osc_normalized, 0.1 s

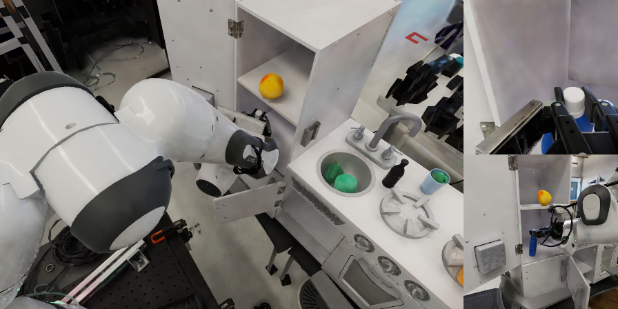R 716 274 305, 82 55 -18, 55 -83 -4, 26. Camera 299 -251 987, 31 51 -80, 86 -52 0

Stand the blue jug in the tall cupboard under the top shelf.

[0.008, 0.005, -0.001, -0.004, 0.005, -0.001, 0.99]
